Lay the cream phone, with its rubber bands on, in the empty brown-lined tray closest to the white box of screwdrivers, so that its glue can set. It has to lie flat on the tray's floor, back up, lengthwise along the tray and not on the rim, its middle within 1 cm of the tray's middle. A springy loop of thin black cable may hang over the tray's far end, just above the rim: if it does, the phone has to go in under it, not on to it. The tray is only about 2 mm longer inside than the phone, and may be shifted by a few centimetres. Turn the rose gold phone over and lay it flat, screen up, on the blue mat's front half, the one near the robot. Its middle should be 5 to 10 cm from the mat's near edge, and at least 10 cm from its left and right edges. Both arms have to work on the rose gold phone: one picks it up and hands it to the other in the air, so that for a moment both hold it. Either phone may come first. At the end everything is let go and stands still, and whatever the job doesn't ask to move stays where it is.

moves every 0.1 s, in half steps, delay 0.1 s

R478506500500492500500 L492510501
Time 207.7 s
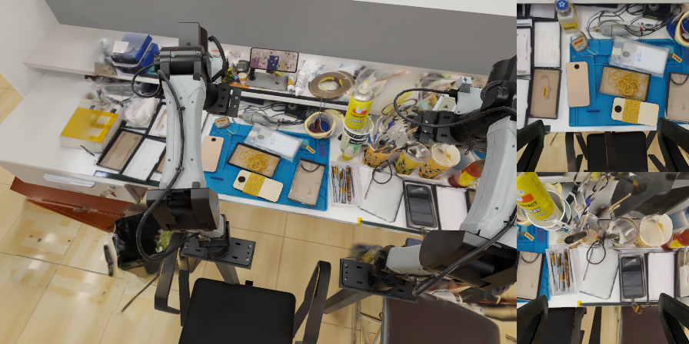C558 R607631356509588547598501480098 L474632381510588547598499481098

R454514501498484498500 L486520503
R409526500498466498500 L477538507496498500500
R381528499500456496500 L470544505
R361534497499450494500 L465558508498500500500
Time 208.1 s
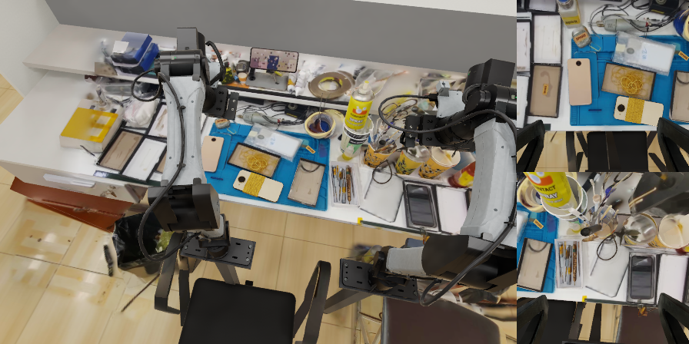C558 R594636356500590544600500498098 L470639382508590544599499483098

R357542497499448494500 L463566508498502500500
R359550499497450494500 L465574510496502500500
R361554499498450496500 L467576512496504500500
R362558503498450496500 L469580513496504500500
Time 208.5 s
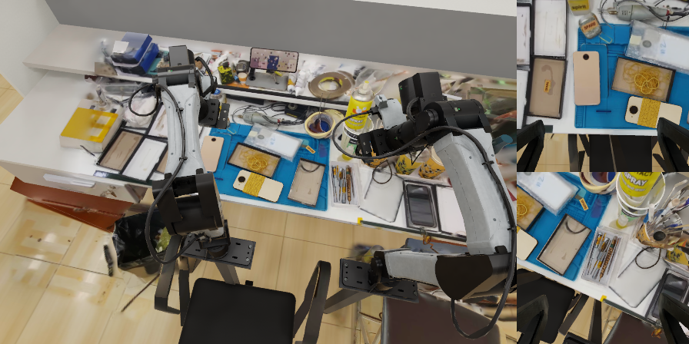C558 R571644356489590541596498529098 L464650384507591542599500485098

R362566505493450495500 L471584515494502499500
R364578506491448495500 L476590517492502499500
R366584508491448495500 L478594518490500499500
R370588508491444495500 L480594518492500499500
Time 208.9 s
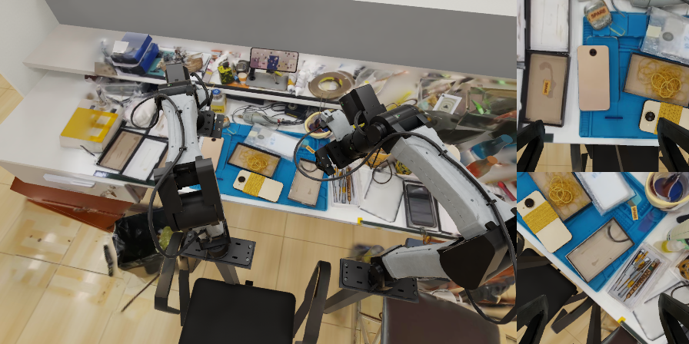C558 R544657358479592533580497560098 L459666388506592539599500485098

R370594508493440495500 L482594518492500499500
R374602507491438495500 L484592516490498499500
R378610505491434495500 L486590518490498499500
R394610507492438497500 L486578516492498501500
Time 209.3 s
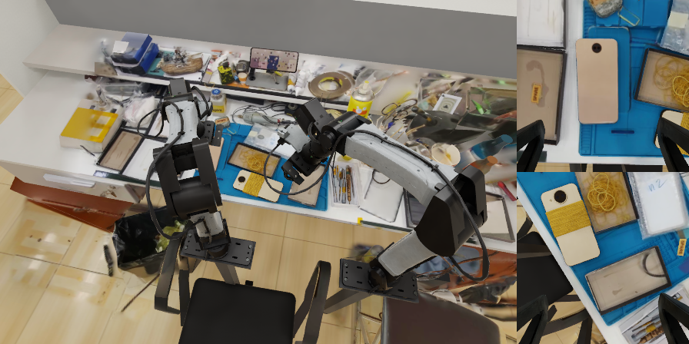C558 R525672361474594524562497579098 L457679391506593535599499486098

R405602512494444501500 L487568511492498501500
R427568512496460504500 L489550507
R441542510501476506500 L490540505
R455504513505486510500 L492524501
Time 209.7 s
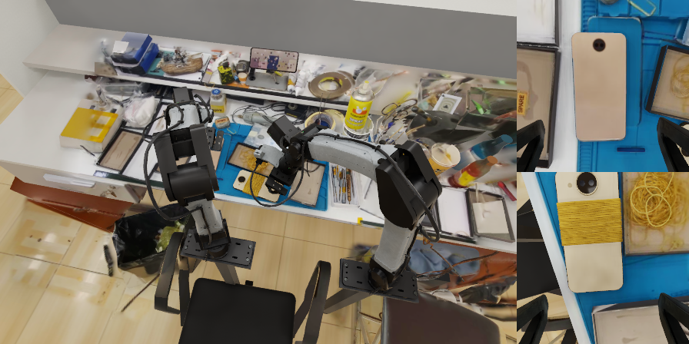C558 R514692362475596511541500591098 L456690394506594533599498486098

R465486512505492510500 L492514499
R473480511503494508500 L492508499
R475482511503494508500 L492506499
R477484509503496508500 L492506499
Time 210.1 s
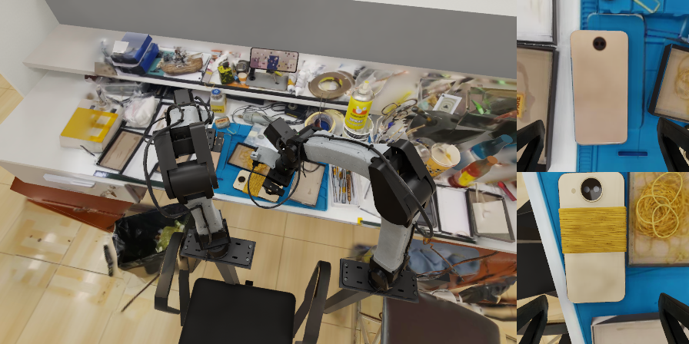C558 R512693363473596511538500592098 L456691394506595532599498486098

R478486504503496508500 L492506499
R480488504503496506500 L494506499
R486490503 L496504498
R492494503
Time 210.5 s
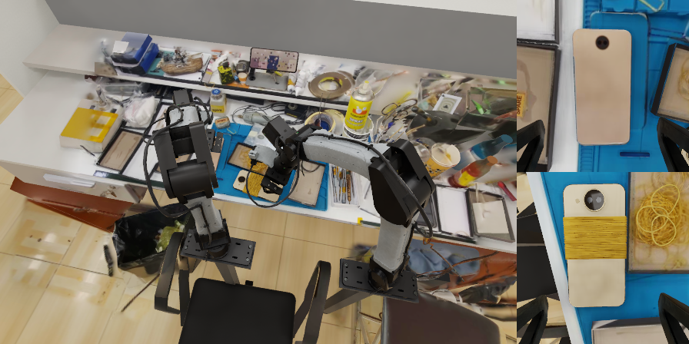C558 R510691363471595512537500593098 L455692394506595532599499487098

hold
hold
hold
R518528480496500498500 L508532483498500500500
R536556460493500495500 L515564468494502499500
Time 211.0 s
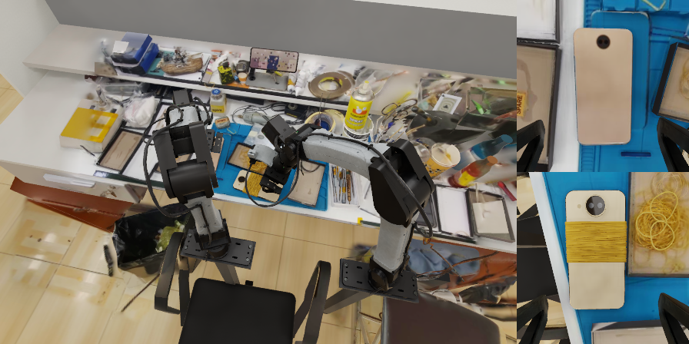C558 R509691364469594513536499593098 L455693394505594532599499487098

R543576451491500491500 L516570464490502497500
R540570458493502493500 L514556480494502499500
R522546476 L510538495
R520540480 L508530497
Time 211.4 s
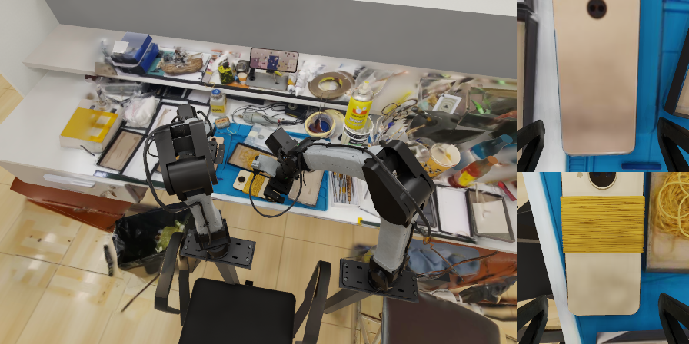C558 R512701360470595511536501593098 L456703390506595529599498487098

R518538482495502494500 L506526497
R520542482495502494500 L506526497
R522550480493502493500 L506528497
R524554477491502493500 L508528497
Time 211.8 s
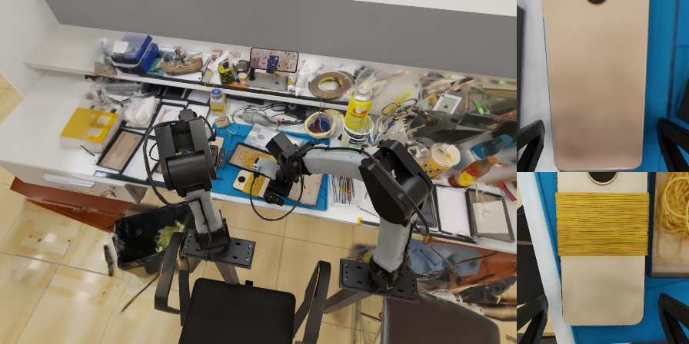C558 R512704360469594512536500593098 L456708389506595530599498487098

R522542478493502493500 L508520497
R522530480493502493500 L509520489494500499500
R513512489496502496500 L504510500496500500500
R504502500500502498500 L501500512500500500500
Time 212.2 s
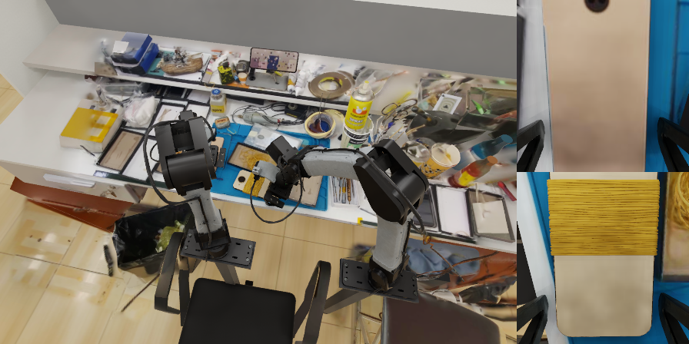C558 R512707360469594512536500593098 L456708391506594532599498486098

R504502500 L499500512
R504502500 L501500512
R504502498 L501500512
R504502500 L501500510
R504502500 L501500510
R504502500 L503500510
R504502500 L501500508
R504502500 L501500506
R504502500 L501500506
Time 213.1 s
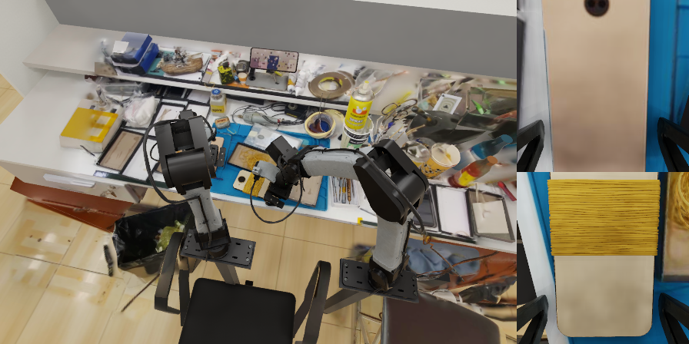C558 R512707360470594512536500593098 L456708392506594533599498486098

R504502500 L500500504
R504502498
hold
hold
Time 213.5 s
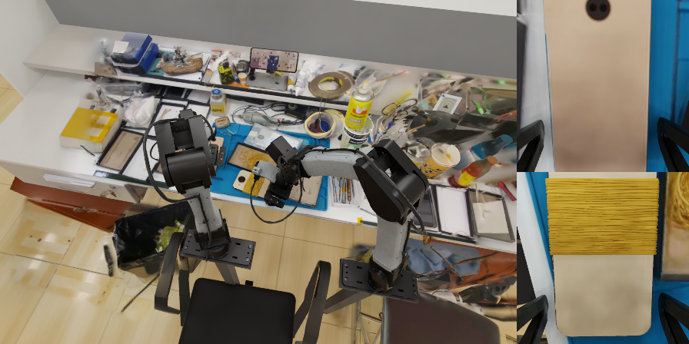C558 R512708360470595512536499593098 L456708392506594533599498486098

R502502498498500500462 L500500500500500502461
R502502498498500500462 L500500500500500502461
R502502498498500500482 L496500498498498502482
R502502500500500500485 L496502498498498502486
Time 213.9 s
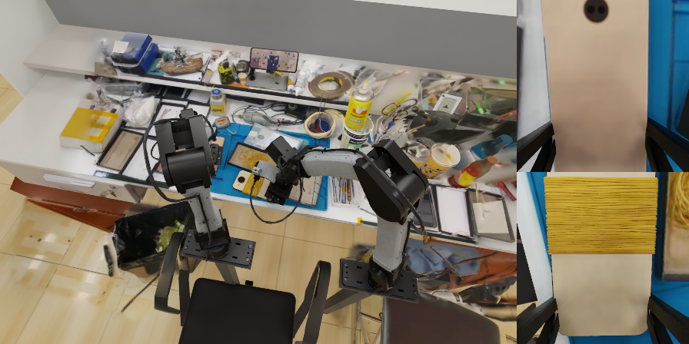C558 R512708360470595512536500593075 L457708392507594533599498486075

R502502500500500500485 L496500498500498502486
R502502500500500500485 L496502498500498502486
R493468509502500504490 L491476513504498504490
R484432518507500505490 L489450527509498505490
R482420518507516507490 L491430525508500503490
R482414520507532509490 L499414526512500501490
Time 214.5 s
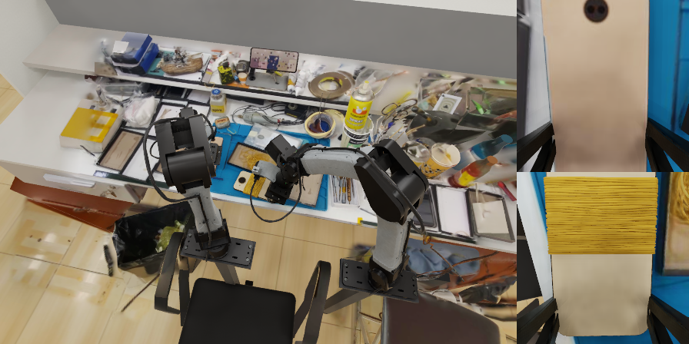C558 R513706359473596510537501593075 L455707392504595530599500487075

R484414520507552511490 L511400525521498486490
R482414522509564511490 L519386526529496475490
R484418522509572511490 L531380525536492462490
R488424523509578509490 L538382520537490454490
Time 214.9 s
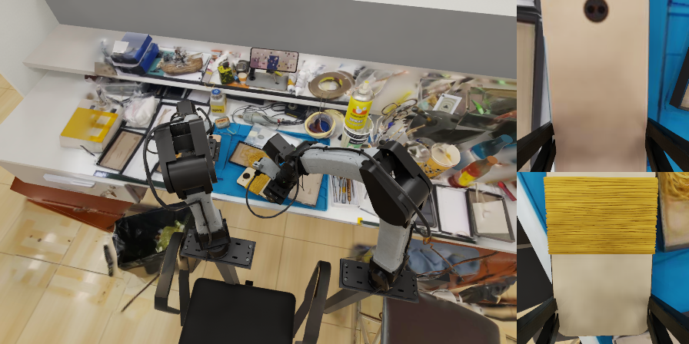C558 R514703357478597511557503582075 L455700390505596528599498489075

R495426525509582507490 L550386515539490448490
R497426526511584507490 L558386512538490446490
R499426526513584507490 L567390505538490444490
R501428526515584506490 L572398496534490442490
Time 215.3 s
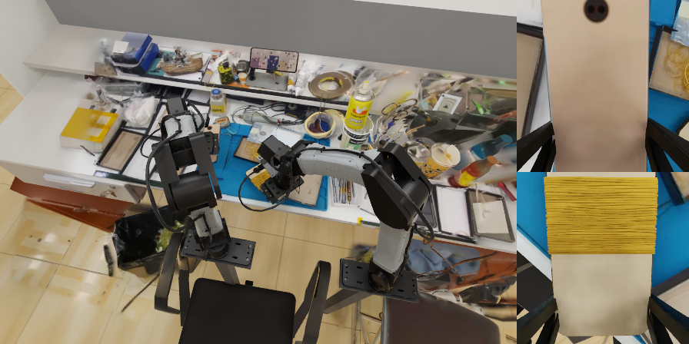C558 R516700355489599513583502556075 L459688390519590540598481496075

R505432524515584506490 L579410486532490440490
R507436523515584506490 L582420479528490439490
R507438523517584506490 L584420477528492439490
R507440523517584504490 L583416483530492439490
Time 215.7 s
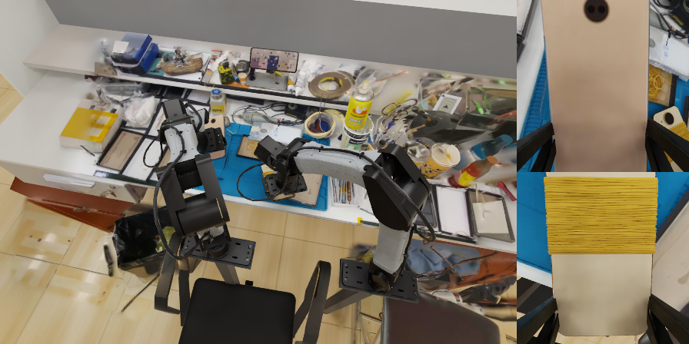C558 R519697354499599513598498519075 L467679387533579552592461501075

R504446522517578504490 L579420484528494445490
R502454522517572504490 L575428482525496447490
R500464520515556504490 L567440483519500456490
R496470521515542504490 L558448482516504462490
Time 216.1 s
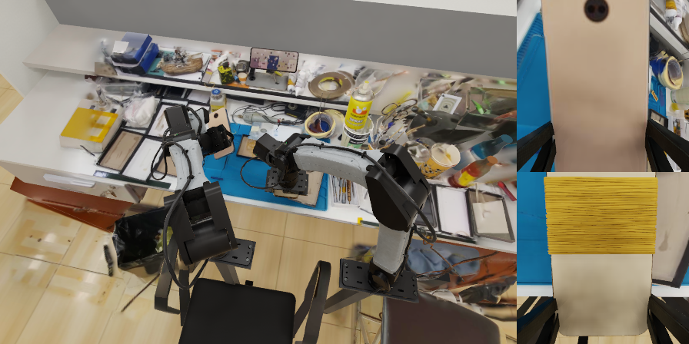C558 R522694353507599513598496482075 L474672386541566563583444504075

R494474521514526502490 L547458487513508472490
R492474523514514502490 L537462490514510478490
R492476523514506501490 L533466492514512482490
R492476521512502501490 L531466491515512486490
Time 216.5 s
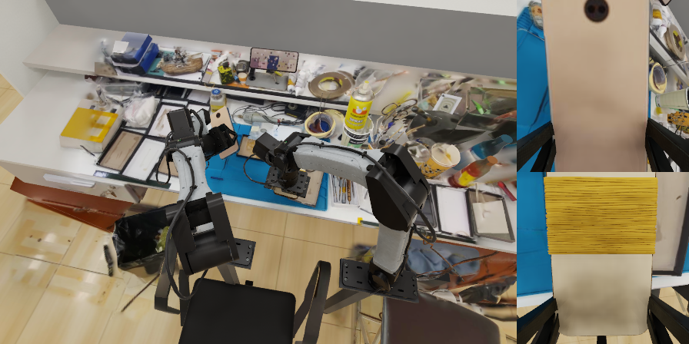C558 R522693354507599513595497469075 L477671385544562565578437507075

R492476521512502501490 L529464491515514486490
R492476521512500501490 L529464491515514488490
R494480517512500501490 L525470493513514489490
R497486510508500499490 L520480496509510491490
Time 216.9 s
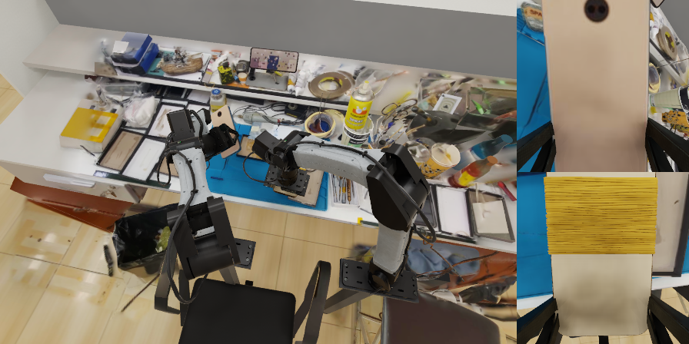C558 R522692355508599515595498468075 L478668385547558567576435503075

R499490506 L516488496503508494490
R496490504 L510494497502504496490
R498494502 L504498498
R500496500
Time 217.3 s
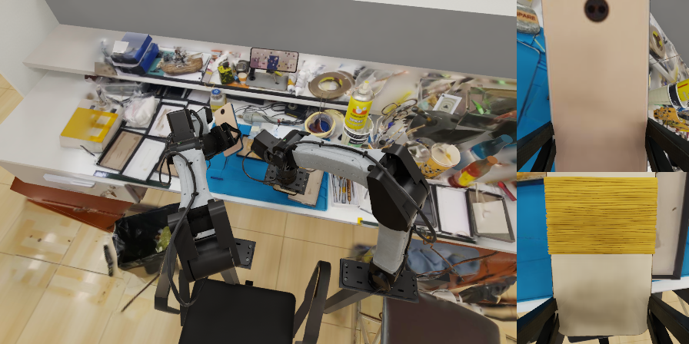C558 R522691356508598518595498468075 L480666384551554566574433498075

hold
hold
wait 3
R521498492
R544500483
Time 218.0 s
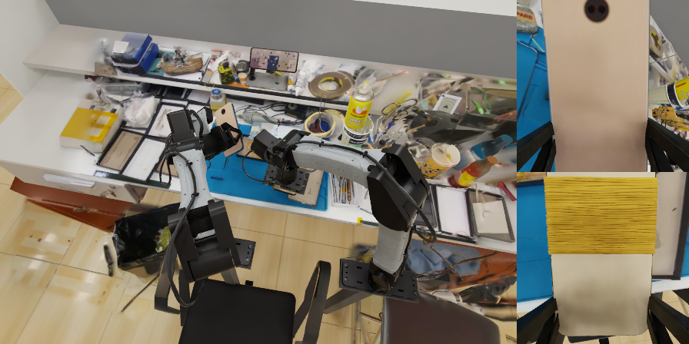C558 R522690356508598518595498468075 L481666384552554566574432498075

R566508475
R578520474
R570540480
R557554484496500496490
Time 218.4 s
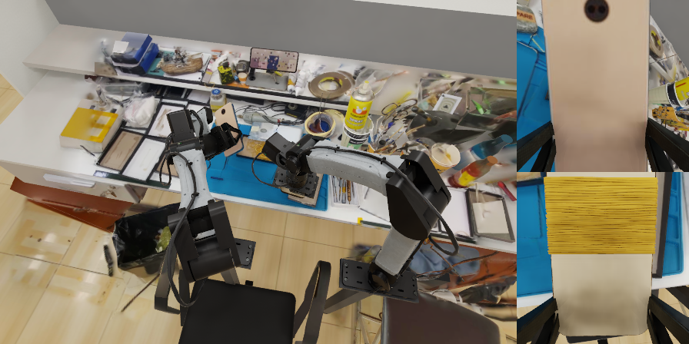C558 R529690353506598520595501467075 L481666384552554566574432498075

R537552488494498497490
R527544489493498495490
R519536494496498496490
R517540494494498497490
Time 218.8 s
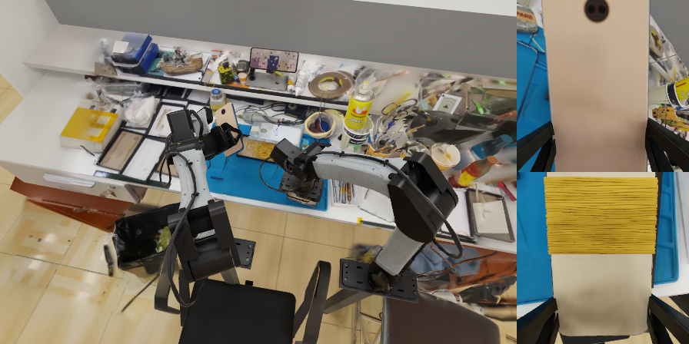C558 R532695353506598521595501468075 L481666384551554566574432498075

R521536492493500495490
R521532490491500495490
R521530490491500495490
R521530490491500495490
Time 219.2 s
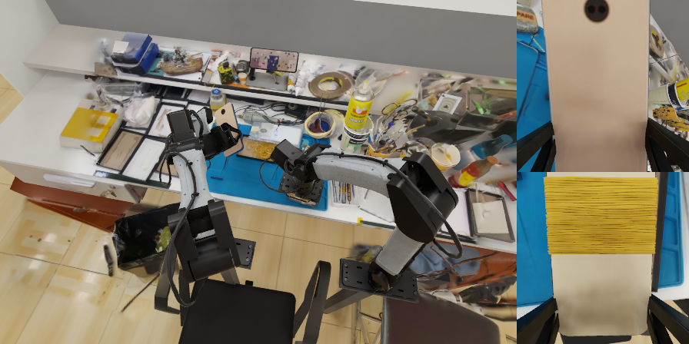C558 R532696353505598521595502468075 L480666384551554566574433498075

R521530490491500495490
R519530490491500495490
R515526490493500495490
R507518491494498497490
R503512494
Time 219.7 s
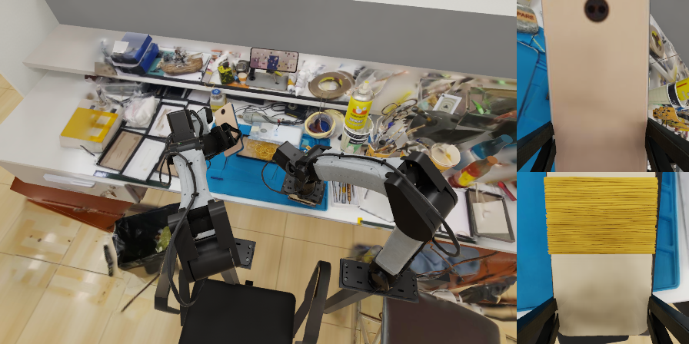C558 R535699352507598519595499468075 L480666384551555566574433498075

R502504498
hold
hold
hold
